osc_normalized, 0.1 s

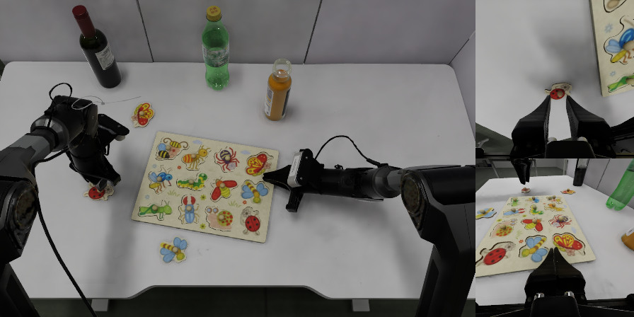R 362 -78 17, 24 85 -46, 96 -27 0, 0. L 337 303 45, -16 11 -98, -54 -84 -1, 27. Camera 9 -3 847, 44 0 -90, 1 -100 1

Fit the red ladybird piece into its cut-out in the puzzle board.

[0.000, 0.000, -0.003, -0.006, 0.006, 0.000, 1.00, 0.002, 0.004, -0.002, 0.000, 0.000, 0.000, 0.43]
